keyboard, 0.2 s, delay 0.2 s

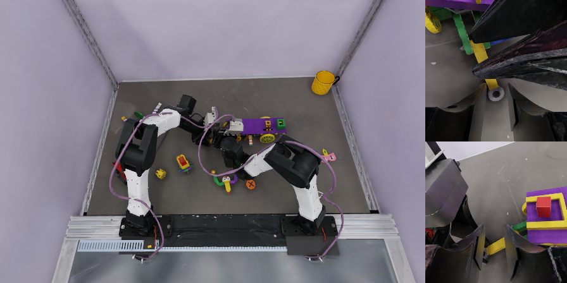R -12 867 539, -21 13 97, 92 37 15, 26. L -56 925 523, 73 68 -5, 7 -14 -99, 27. Camera 954, -4 87 49, 100 4 0

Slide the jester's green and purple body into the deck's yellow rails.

R> d3 r4 s8 x1 L> a20 r30 w23 k2 q3 j4
